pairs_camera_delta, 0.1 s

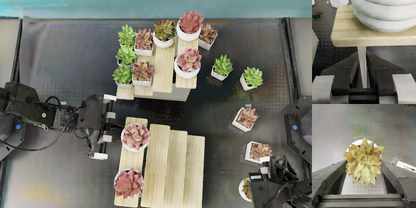R 247 210 679, -33 30 89, -13 -95 27, 42. L -58 71 698, 91 21 36, -10 95 -29, 7. Camera 811, 2 -29 -96

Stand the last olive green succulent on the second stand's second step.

R: position x=-2 y=+1 z=-4 rotation rx=-0.5 ry=-0.5 rz=+0.1 grip=-42 | L: rotation rx=+0.0 ry=-0.1 rz=+0.0 grip=-7
